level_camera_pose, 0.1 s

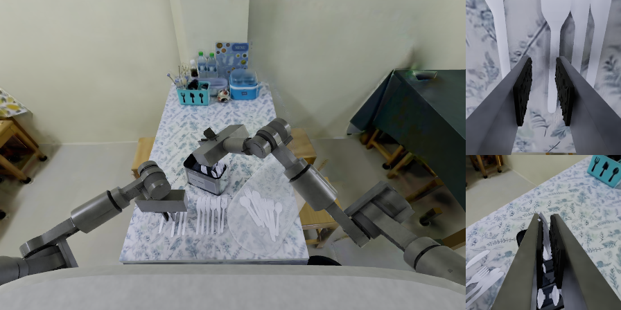R -107 576 558, -55 58 61, 71 -7 70, 5. L -246 834 392, 0 100 0, 100 0 1, 19. Base. Head 0 49. Camera 868, 0 76 66, 100 0 0
R473644389445558561571493570005 L439708348500600500600500501019 B500500500 E500500

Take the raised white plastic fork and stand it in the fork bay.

R473656390445557561570493571002 L439710348500600500600500500019 E500499
